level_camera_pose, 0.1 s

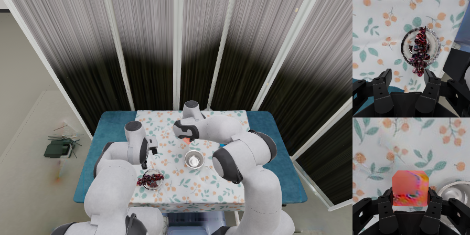R 81 1044 656, -1 100 -1, 72 0 -69, 51. L -173 946 433, 1 100 -4, 28 -4 -96, 56. Camera 1150, 0 78 62, 100 -1 0
R520761414499600499572500431051 L457737358501600496528496404056

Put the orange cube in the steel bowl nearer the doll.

R526758400500600499571499429011
